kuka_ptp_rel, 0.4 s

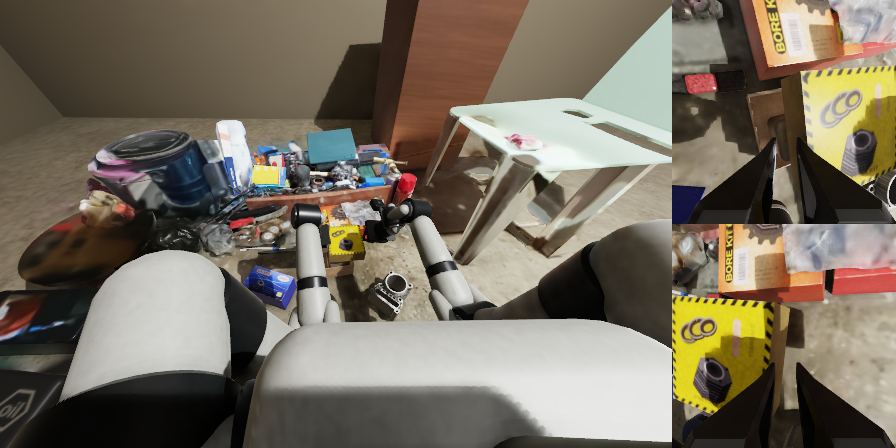R joints -3 2 -8 -100 23 77 1, 547 -58 143, 35 39 -85, 22 -92 -33, 19. L joints 11 -17 -3 -114 -42 84 -42, 529 95 141, 40 -31 -86, -5 -95 32, 19. Torso joints 11. Base. Camera 63 62 726, 69 -2 -73, -2 -100 1

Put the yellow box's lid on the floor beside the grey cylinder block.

R: PTP_REL {A1 1.54, A2 3.69, A3 5.03, A4 -3.12, A5 1.54, A6 1.24, A7 -1.18}
R: GRIP(19.4)
L: PTP_REL {A1 -0.14, A2 -4.06, A3 -3.78, A4 5.33, A5 -0.66, A6 -2.13, A7 2.70}
L: GRIP(20.0)
SET_base({forward 0.0, left 0.0, turn_left -0.09})
